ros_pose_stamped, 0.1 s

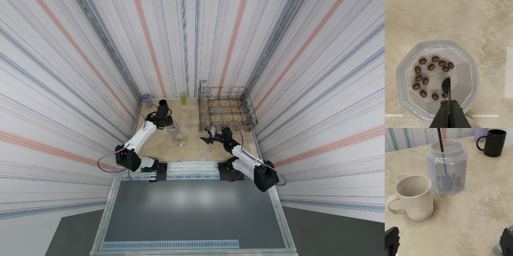R 220 -87 178, 42 86 -28, 90 -44 -1, 80. L 317 183 202, 51 -13 -85, 10 -97 22, 3. Camera -167 -2 954, 49 0 -87, -1 -100 -1
right_pose: {position: {x: 0.2201, y: -0.0872, z: 0.1781}, orientation: {x: -0.680, y: -0.419, z: -0.509, w: 0.322}}
right_gripper: {position: 0.0797}
left_pose: {position: {x: 0.3174, y: 0.1831, z: 0.2018}, orientation: {x: 0.958, y: 0.078, z: 0.259, w: 0.091}}
left_gripper: {position: 0.0026}

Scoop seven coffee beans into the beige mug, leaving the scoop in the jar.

right_pose: {position: {x: 0.2200, y: -0.0872, z: 0.1780}, orientation: {x: -0.680, y: -0.419, z: -0.508, w: 0.322}}
right_gripper: {position: 0.0804}
left_pose: {position: {x: 0.3164, y: 0.1928, z: 0.2192}, orientation: {x: 0.945, y: 0.087, z: 0.295, w: 0.111}}
left_gripper: {position: 0.0000}
